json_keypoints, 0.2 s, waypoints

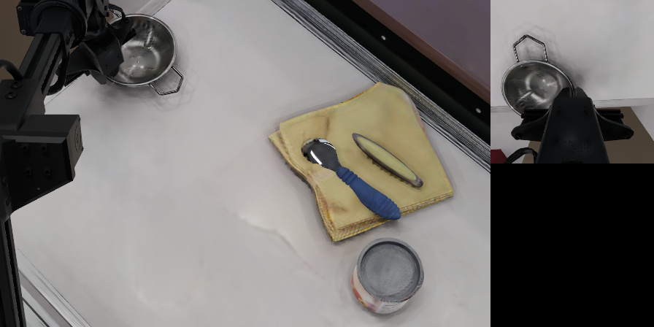R 318 285 36, 3 3 -100, -99 12 -2, 8. Camera 96 -135 790, 30 27 -92, 67 -74 0
{"arm": {"points": [315.1, 281.3, 156.1, 332.0, 282.9, 36.6, 304.5, 286.2, 35.9]}}

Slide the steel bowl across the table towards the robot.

{"arm": {"points": [247.1, 228.8, 166.6, 260.2, 231.0, 46.9, 240.3, 233.2, 46.5]}}
